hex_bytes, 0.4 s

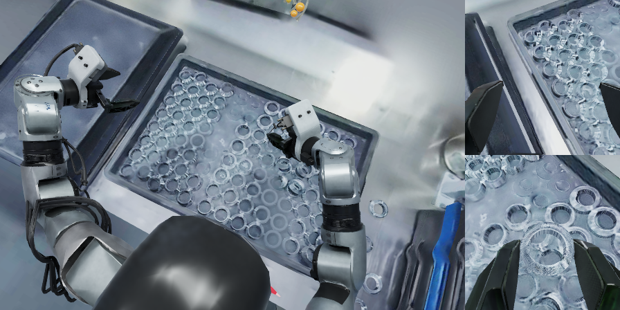R 102 594 259, -46 65 61, 86 17 47, 39. L -230 544 340, 65 60 46, 58 -2 -81, 82. Camera 710, 0 94 33, 100 0 0

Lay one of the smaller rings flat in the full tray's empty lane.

8A162196A8D77DD6CFB02800800800800800800000
